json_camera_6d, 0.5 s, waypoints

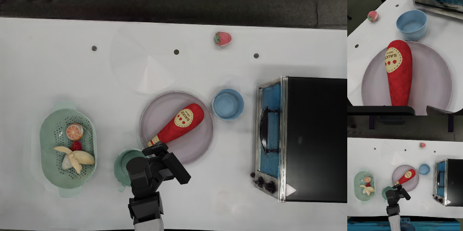R -30 117 935, 46 -56 69, 57 78 25, 68. Camera 1046, 2 -2 -100
{"arm": {"position": [-0.030, 0.117, 0.935], "rotation": [0.681, -0.276, -0.678, 0.570, 0.781, 0.254], "gripper": 0.068}}

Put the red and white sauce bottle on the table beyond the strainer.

{"arm": {"position": [-0.038, 0.103, 0.944], "rotation": [0.680, -0.256, -0.687, 0.570, 0.775, 0.274], "gripper": 0.069}}
